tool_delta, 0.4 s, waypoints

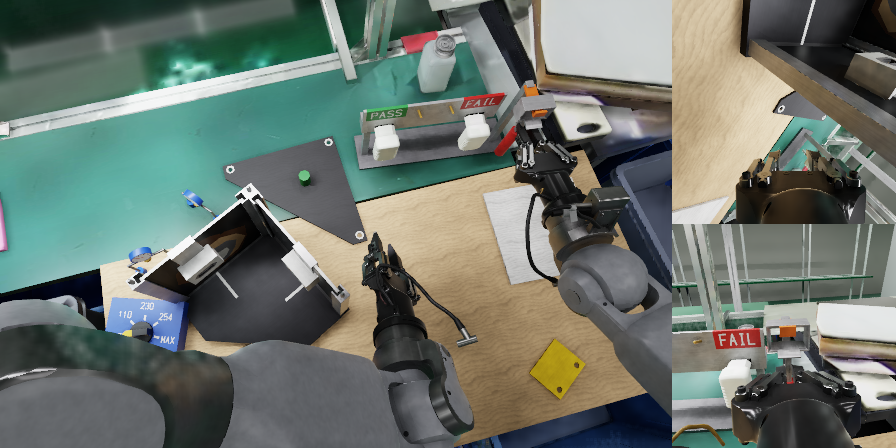R 307 643 371, -14 28 95, 99 1 14, 8. L 73 673 172, -4 57 82, -68 -62 40, 36. Camera 768, 0 96 29, 100 0 0

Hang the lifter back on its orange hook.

R500499501500500500527 L500500500500500500501
